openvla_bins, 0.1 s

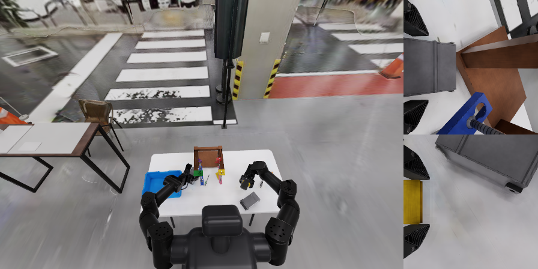R 368 421 1376, 4 65 76, -86 -37 36, 66. L -69 348 1469, 36 -2 93, 88 35 -33, 90. Camera 1376, -3 -65 -76

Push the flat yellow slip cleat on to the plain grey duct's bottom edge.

128 128 128 128 128 128 62 129 129 130 128 128 128 221
